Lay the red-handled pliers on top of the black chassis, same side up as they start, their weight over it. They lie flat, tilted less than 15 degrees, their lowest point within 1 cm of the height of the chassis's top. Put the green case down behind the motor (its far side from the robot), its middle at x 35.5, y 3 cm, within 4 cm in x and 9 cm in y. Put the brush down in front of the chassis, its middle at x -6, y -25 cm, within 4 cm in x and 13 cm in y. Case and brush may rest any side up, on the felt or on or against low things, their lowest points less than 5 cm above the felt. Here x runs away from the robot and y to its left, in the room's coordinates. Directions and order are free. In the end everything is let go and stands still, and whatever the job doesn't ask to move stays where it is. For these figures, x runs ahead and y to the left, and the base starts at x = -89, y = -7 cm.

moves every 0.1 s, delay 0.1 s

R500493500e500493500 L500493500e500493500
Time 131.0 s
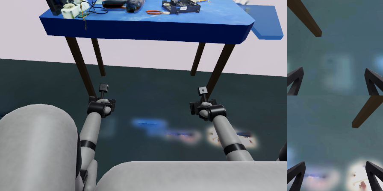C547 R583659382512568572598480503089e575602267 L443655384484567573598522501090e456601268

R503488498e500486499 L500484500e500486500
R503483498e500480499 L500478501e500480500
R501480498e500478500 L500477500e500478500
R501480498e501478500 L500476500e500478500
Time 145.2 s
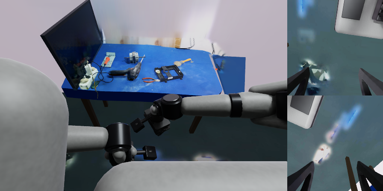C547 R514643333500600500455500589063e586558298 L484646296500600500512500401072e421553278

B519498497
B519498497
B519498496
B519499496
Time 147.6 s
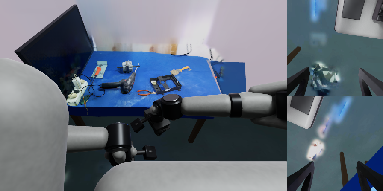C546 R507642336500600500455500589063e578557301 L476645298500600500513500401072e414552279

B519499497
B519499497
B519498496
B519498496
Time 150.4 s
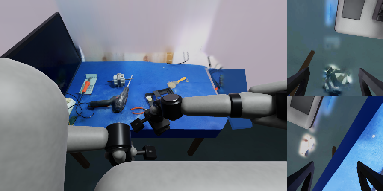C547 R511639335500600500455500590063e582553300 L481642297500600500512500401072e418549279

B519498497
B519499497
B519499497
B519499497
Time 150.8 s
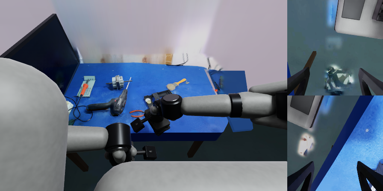C547 R513644334500600500455500589063e584558299 L482647296500600500513500401072e420554277

B519498497
B519498497
B519498497
B519499497
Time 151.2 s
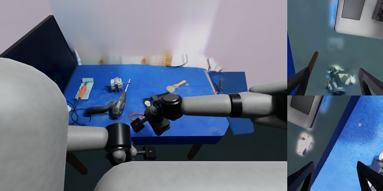C547 R511643334500600500456500590063e582557299 L481646296500600500512500401072e418553278

B519499497
B519499496
B519498496
B519498497
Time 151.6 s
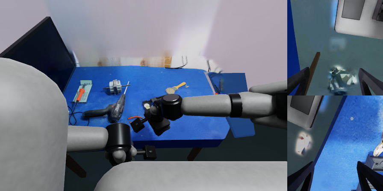C546 R516642334500600500455500589063e587557299 L486645296500600500512500401072e423552278

B519498497
B519499497
B519499497
B519499497
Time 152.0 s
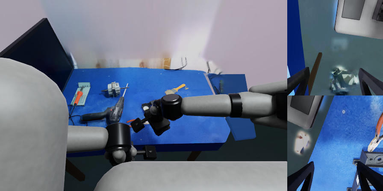C546 R512642336500600500454500589063e584557303 L483645298500600500514500401072e420552279

B519498497
B519498497
B519498497
B519499497
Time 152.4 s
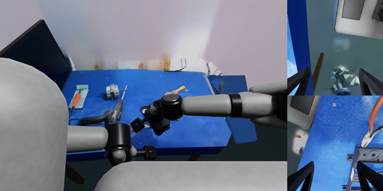C547 R511650333500600500455500589063e583564299 L481653295500600500513500401072e419560277

B520499497
B520499497
B520499497
B519498497
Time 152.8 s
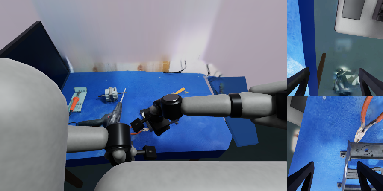C547 R512646333500600500455500589063e583560298 L481649296500600500512500401072e419556277

B519498496
B519498497
B519499497
B519499497
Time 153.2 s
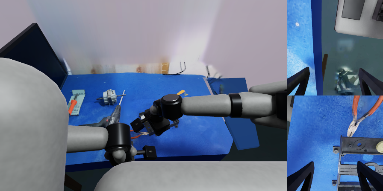C547 R514643333500600500454500589063e586558299 L484646295500600500513500401072e422553277

B519499497
B519499497
B519498496
B519498496
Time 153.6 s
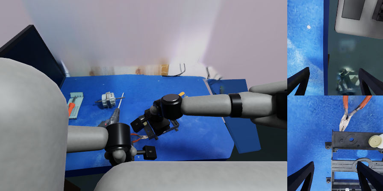C546 R513645331500600500455500589063e584559296 L482648293500600500512500401072e420555275

B519498497
B519499497
B519499497
B519499497
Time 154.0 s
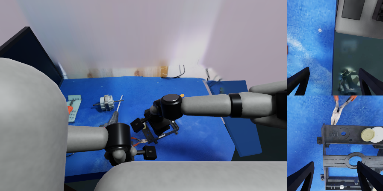C547 R509643337500600500455500590063e580558302 L478646300500600500512500401072e416553281

B519499497
B519498497
B519498497
B519498497
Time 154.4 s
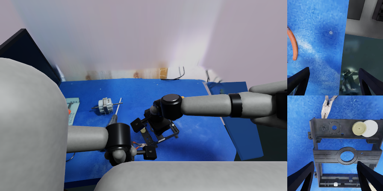C546 R516648332500600500456500590063e587562297 L485651295500600500512500401072e423558277

B519499497
B519499497
B519499497
B519498497
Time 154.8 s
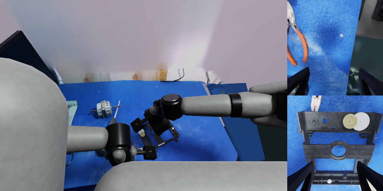C547 R515646332500600500454500589063e587561299 L485649294500600500514500401072e423556275

B519498497
B519498497
B519499496
B520499496
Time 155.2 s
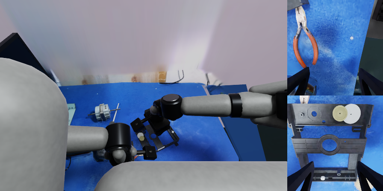C546 R513643333500600500455500589063e584557299 L483646296500600500513500401072e420553277

B519499497
B519499497
B519498497
B519498497
